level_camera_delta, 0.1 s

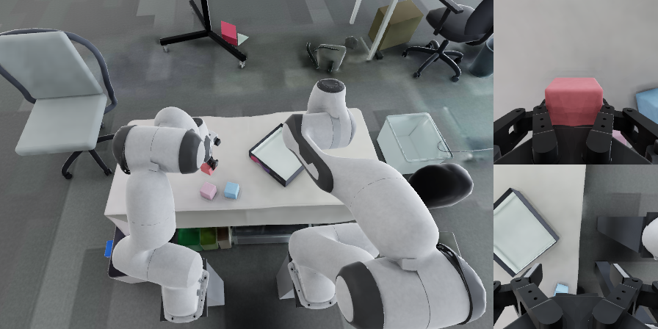R 199 806 505, -1 100 -2, 10 -2 -100, 85. L -219 1121 654, 2 100 -1, 86 -2 -51, 47. Camera 1209, -2 86 51, 100 2 0

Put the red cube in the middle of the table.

L576506519501490502460
